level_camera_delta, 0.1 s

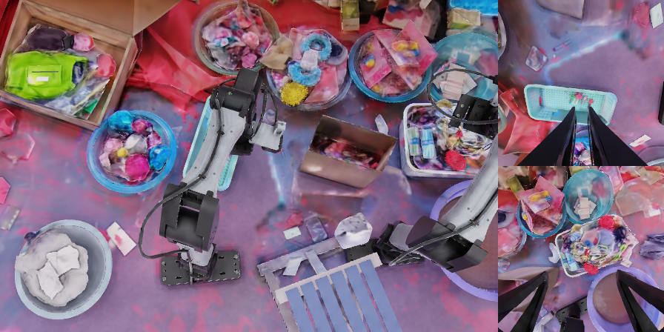R 507 874 383, 14 89 43, 94 2 -35, 98. L -1 1027 382, 9 100 2, -14 3 -99, 19. Camera 1178, 1 95 30, 100 -1 0

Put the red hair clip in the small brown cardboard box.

R500500500500500500500 L439547493498523508501
